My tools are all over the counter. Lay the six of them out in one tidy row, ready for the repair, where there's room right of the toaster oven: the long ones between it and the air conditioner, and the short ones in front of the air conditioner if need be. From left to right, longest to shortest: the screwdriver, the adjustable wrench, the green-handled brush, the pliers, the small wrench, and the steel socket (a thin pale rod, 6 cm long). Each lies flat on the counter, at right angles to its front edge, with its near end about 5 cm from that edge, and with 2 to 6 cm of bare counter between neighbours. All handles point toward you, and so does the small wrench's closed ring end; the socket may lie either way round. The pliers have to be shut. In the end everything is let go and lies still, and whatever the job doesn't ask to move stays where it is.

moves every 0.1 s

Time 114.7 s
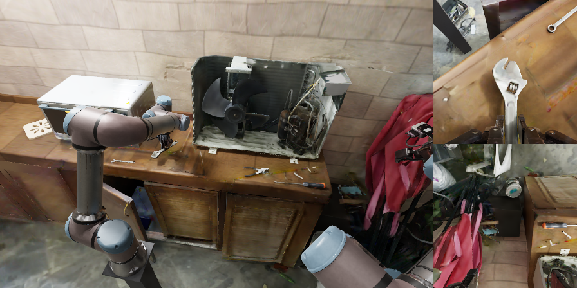C544 R678669397511587548402503517088 L429758503488599488431500572021

L501503500500512498490
L502503500500516497490
L502503500500519497490
L503503500500523496490
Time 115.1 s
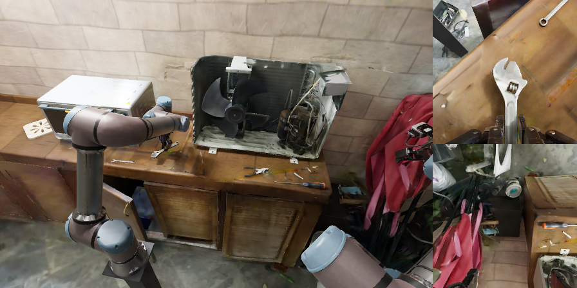C544 R678669397511587548402503517088 L429759503488599489440502580021

L503502501500526496490
L503503501500529495490
L503503501501532495490
L504503501501534495490
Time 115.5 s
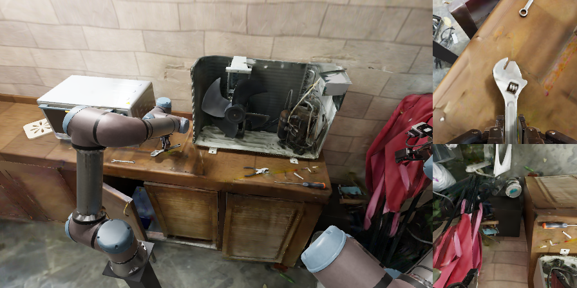C544 R678669397511587548402503517088 L430760503490599492461504592021

L504503501501536495490
L504503501501538495490
L504503501501540495490
L504503501502542496490
